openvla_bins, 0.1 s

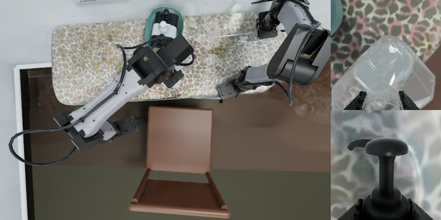R 425 -350 785, 20 -12 97, 10 99 10, 31. L 21 -138 641, 22 -15 96, 65 76 -3, 25. Camera 849, -6 0 -100

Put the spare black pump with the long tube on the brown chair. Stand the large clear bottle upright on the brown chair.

109 135 123 128 128 108 0 126 147 127 131 130 140 0
